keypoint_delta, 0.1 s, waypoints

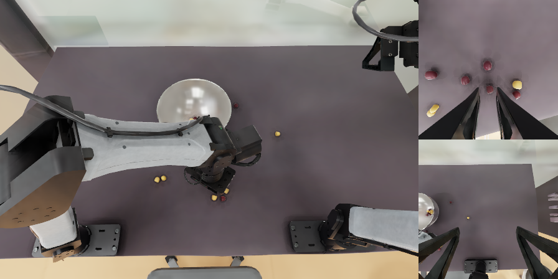R 349 306 318, -1 88 47, 100 0 2, 98. L 8 593 172, -1 100 0, 84 1 -54, 29. Camera 617, 1 89 45, 100 -1 0

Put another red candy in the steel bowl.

R500500500500499500500499500 L502507497500500496492500500
